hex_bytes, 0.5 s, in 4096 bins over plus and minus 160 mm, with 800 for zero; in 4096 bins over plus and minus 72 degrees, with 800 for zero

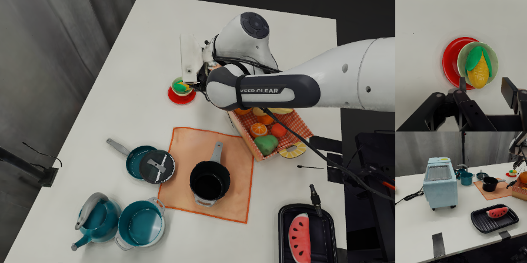R -18 669 542, -41 87 28, -6 -33 94, 49. Camera 775, 0 89 46, 100 0 0

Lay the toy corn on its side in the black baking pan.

7FF8008078027FC801712
